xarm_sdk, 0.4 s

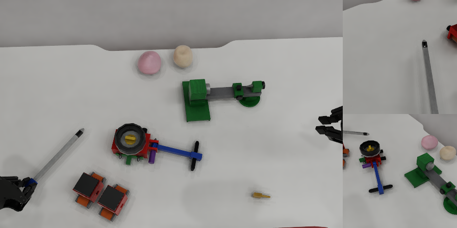R 359 -273 191, 30 59 -75, 89 -45 0, 16. L 307 340 54, 49 -38 -78, -63 -78 -1, 14. Camera 95 37 796, 45 -2 -90, -5 -100 0
right.set_servo_cartesian([358.6, -272.9, 190.6, 179.9, -41.7, 63.4])
right.set_gripper_position(233)
left.set_servo_cartesian([306.5, 340.0, 53.8, -178.9, -38.7, -39.7])
left.set_gripper_position(194)

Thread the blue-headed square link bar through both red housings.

right.set_servo_cartesian([358.8, -273.0, 190.7, 179.9, -41.7, 63.3])
right.set_gripper_position(224)
left.set_servo_cartesian([303.9, 341.9, 42.7, -179.3, -39.0, -39.9])
left.set_gripper_position(0)
